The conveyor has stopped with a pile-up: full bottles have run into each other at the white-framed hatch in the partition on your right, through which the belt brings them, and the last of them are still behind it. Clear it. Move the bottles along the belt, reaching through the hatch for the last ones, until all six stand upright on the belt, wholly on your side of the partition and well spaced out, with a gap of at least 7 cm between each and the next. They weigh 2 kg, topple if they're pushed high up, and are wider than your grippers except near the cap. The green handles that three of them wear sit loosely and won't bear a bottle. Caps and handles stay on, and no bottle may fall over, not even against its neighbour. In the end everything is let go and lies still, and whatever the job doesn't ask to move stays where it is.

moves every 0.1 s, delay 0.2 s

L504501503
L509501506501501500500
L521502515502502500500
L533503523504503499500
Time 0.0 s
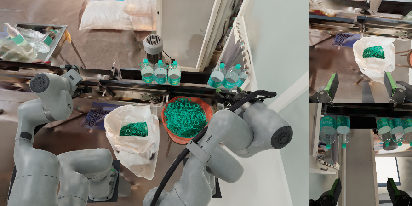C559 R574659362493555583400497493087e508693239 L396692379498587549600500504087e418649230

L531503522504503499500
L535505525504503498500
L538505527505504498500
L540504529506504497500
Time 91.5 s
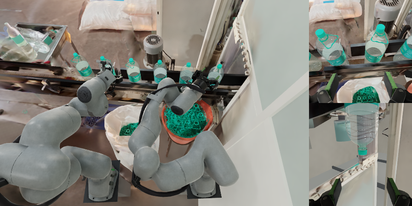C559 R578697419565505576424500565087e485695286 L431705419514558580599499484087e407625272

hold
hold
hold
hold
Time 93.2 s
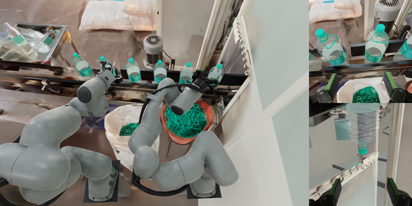C559 R579696419565504576424499565087e484696286 L431705419514558580599499484087e407625272

done
